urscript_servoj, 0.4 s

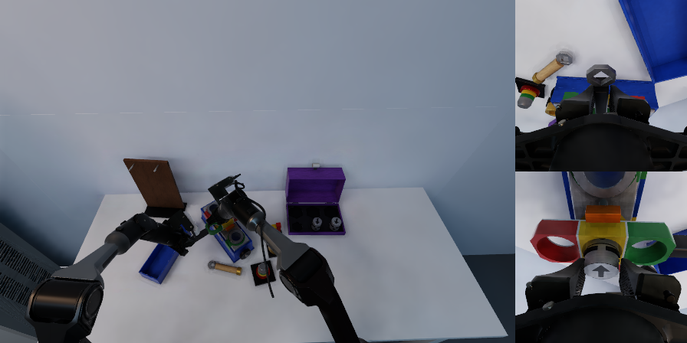R joints 39 132 -120 -2 56 3, 448 55 132, 39 26 -88, -59 81 -3, 35. L joints -5 100 -61 -40 44 74, 361 166 106, 24 -44 -86, 81 59 -7, 18. Camera -60 -53 916, 67 -2 -74, -3 -100 0
servoj([0.6771, 2.2956, -2.0973, -0.0387, 0.9735, 0.0588]) # right
rq_move(167) # right
servoj([-0.0798, 1.7453, -1.0611, -0.6979, 0.7640, 1.2878]) # left
rq_move(209) # left

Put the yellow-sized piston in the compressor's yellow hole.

servoj([0.6731, 2.2240, -1.8886, -0.0321, 0.7522, 0.0629]) # right
rq_move(195) # right
servoj([-0.0974, 1.7311, -1.0354, -0.6812, 0.7050, 1.2904]) # left
rq_move(255) # left
